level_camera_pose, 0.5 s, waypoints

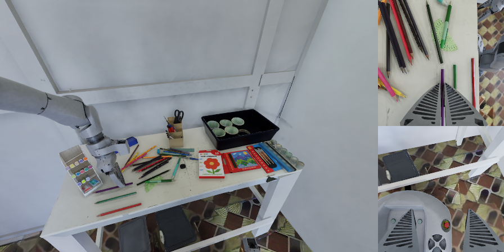R 235 926 189, -2 96 26, 100 2 2, 119. L -305 613 402, 20 97 -16, 27 -21 -94, 5. Base. Camera 647, 0 59 81, 100 1 0
R559732297498596526600502502119 L424653350520597484527479406005 B500500500

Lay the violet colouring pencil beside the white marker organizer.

L422656349520597483527478406000
